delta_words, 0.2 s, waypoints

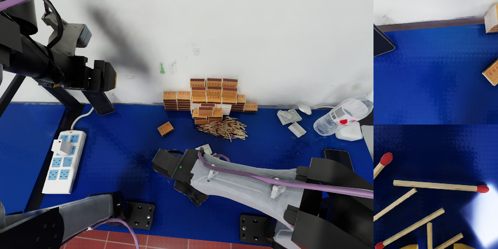R -4 614 78, 3 100 -2, 60 -4 -80, 14. L -246 325 286, 7 88 46, 99 0 -13, 93. Camera 628, -5 89 45, 100 5 0

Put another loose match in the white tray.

R right 4 down 3 away 2 tipnear 1 tipright 1 open 1 L right 0 open 1
